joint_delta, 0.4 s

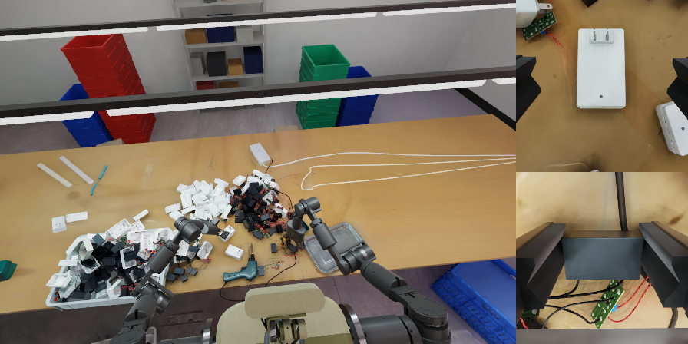R joints -42 99 72 -55 8 102 66, 497 -160 15, 0 0 -100, -71 -70 0, 46. L joints -127 -78 133 -91 -35 78 1, 594 211 96, 37 -38 -85, -72 -70 0, 76. Camera -98 48 1245, 69 -4 -73, -9 -100 -3

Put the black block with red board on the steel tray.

R505500501492501513501456 L500500500500500500500501
